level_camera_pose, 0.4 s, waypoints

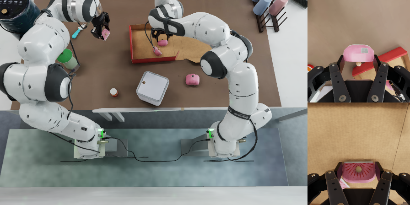R 55 1109 737, 3 98 -18, 100 -1 9, 63. L -278 960 680, 8 100 -4, 43 0 90, 63. Camera 1131, 0 96 27, 100 0 0
R514777434503598482600499509063 L430740420508600496543500590063

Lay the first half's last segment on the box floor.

R512778434501598478600501508078 L430740420509600496543500590024
